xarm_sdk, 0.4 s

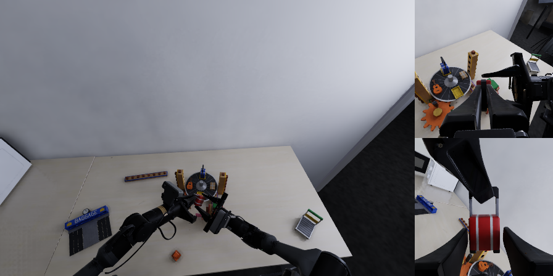R 265 5 279, 57 82 5, 69 -51 50, 48. L 255 41 328, 58 -65 -48, -65 -73 20, 7. Camera -40 7 971, 69 -4 -72, -3 -100 2
right.set_servo_cartesian([264.6, 4.7, 278.9, 84.5, -59.7, 149.9])
right.set_gripper_position(412)
left.set_servo_cartesian([255.4, 41.3, 328.1, 157.5, -58.6, -22.3])
left.set_gripper_position(57)

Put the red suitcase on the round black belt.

right.set_servo_cartesian([261.7, -0.3, 276.1, 86.2, -59.9, 148.3])
right.set_gripper_position(599)
left.set_servo_cartesian([255.4, 41.4, 331.2, 157.1, -59.0, -22.0])
left.set_gripper_position(0)
